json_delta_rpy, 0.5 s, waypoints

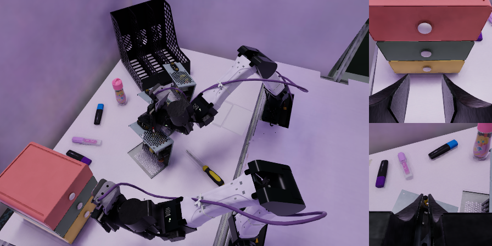R 442 79 175, 98 -14 -11, -15 -97 -18, 5. L 404 421 201, 98 -7 -18, -7 -100 0, 38. Camera 84 595 942, 21 -57 -80, -94 -35 0

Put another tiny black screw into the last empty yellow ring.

{"right": {"position": {"x": -0.5, "y": 0.5, "z": -6.2}, "rotation": {"roll": -0.5, "pitch": 0.3, "yaw": 0.5}, "grip": 0.00}, "left": {"position": {"x": 0.4, "y": 0.5, "z": 0.1}, "rotation": {"roll": -0.1, "pitch": 0.4, "yaw": 0.3}, "grip": 0.47}}
